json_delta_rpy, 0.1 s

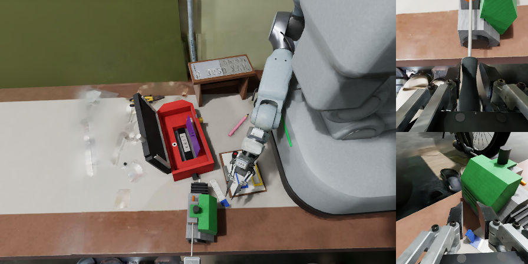R 261 202 131, 50 73 -46, 82 -57 -1, 21. L 405 390 121, -1 -54 -84, -100 8 -4, 27. Camera 379 439 911, -3 -54 -84, -100 8 -1

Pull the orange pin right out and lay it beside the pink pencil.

{"right": {"position": {"x": 4.6, "y": -2.4, "z": 7.0}, "rotation": {"roll": -2.1, "pitch": 3.3, "yaw": 1.4}, "grip": 0.20}, "left": {"position": {"x": 1.2, "y": 6.0, "z": -0.7}, "rotation": {"roll": -0.2, "pitch": 0.0, "yaw": 0.0}, "grip": 0.00}}
